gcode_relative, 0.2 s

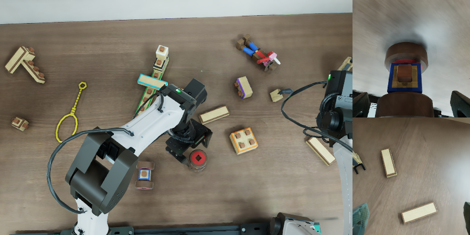R 251 -410 223, 19 -68 -70, -96 -27 0, 85. L 226 -31 69, -36 -32 -88, 67 -74 -1, 73. Camera 29 31 896, 35 -1 -94, -3 -100 0

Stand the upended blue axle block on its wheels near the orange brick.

T1 G91 G1 X0.0 Y0.0 Z0.0 A0.0 B0.0 C0.0 S85.6
T2 G91 G1 X-1.5 Y-1.6 Z-4.5 A0.0 B0.0 C0.0 S73.7
